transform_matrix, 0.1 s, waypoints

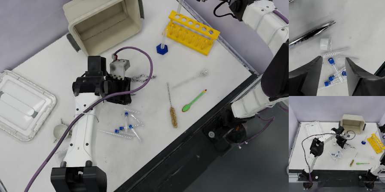R 466 -443 255, 92 36 -17, -37 93 0, 16. L 332 -39 73, -11 -47 -87, -78 -51 38, 38. Camera 149 5 791, 19 -15 -97, -64 -77 -1
right matrix: -0.161 -0.366 0.916 0.466 -0.064 0.931 0.361 -0.443 -0.985 -0.001 -0.174 0.255; gripper: 0.016
left matrix: 0.621 -0.775 -0.114 0.332 -0.720 -0.508 -0.473 -0.039 0.309 0.376 -0.874 0.073; gripper: 0.038

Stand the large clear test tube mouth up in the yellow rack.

right matrix: -0.160 -0.364 0.917 0.468 -0.061 0.931 0.359 -0.445 -0.985 0.001 -0.171 0.234; gripper: 0.000
left matrix: 0.615 -0.781 -0.107 0.337 -0.722 -0.504 -0.473 -0.041 0.315 0.368 -0.875 0.050
